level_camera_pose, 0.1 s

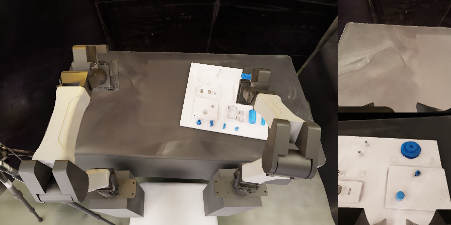R 315 753 500, 11 73 68, 99 -1 -15, 33. L -241 609 476, -1 69 72, 100 0 2, 73. Camera 821, -1 86 51, 100 1 0
R579688375511573568599499485033 L440652369499569572600500502073

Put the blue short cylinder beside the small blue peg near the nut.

R581687380512570570599500483033
